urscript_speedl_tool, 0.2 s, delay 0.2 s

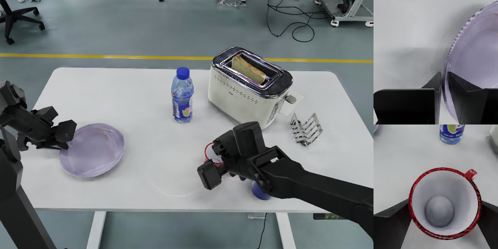R 98 596 351, -40 71 58, 82 -1 57, 70. L -377 640 410, 33 94 7, 94 -33 0, 7. Camera 669, 1 78 62, 100 -2 0

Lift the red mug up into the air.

speedl(in_tool([-0.001, 0.002, 0.000, 0.00, 0.00, 0.00]), a=5) # right
rq_move(76) # right
speedl(in_tool([0.002, 0.004, -0.001, 0.01, 0.00, 0.01]), a=5) # left
rq_move(118) # left
